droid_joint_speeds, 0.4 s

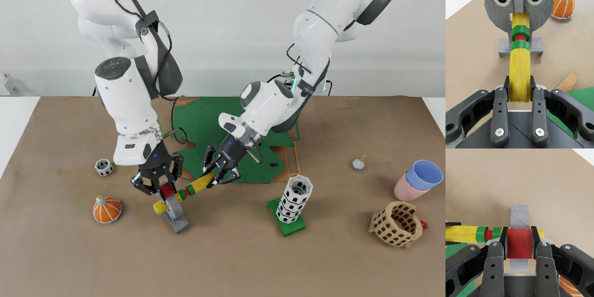R joints 3 20 17 -96 0 134 -17, 690 -152 189, 28 20 -94, 59 -80 0, 31. L joints -5 29 -40 -114 -23 180 47, 609 -53 103, 40 -59 -70, -82 -57 1, 31. Camera 1045 -31 878, -58 3 -81, 2 100 2

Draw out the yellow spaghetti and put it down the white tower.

[0.00, 0.00, 0.00, 0.00, 0.00, 0.00, 0.00, 1.00, 0.53, -0.09, -0.48, -0.30, -0.11, 0.09, 0.17, 1.00]
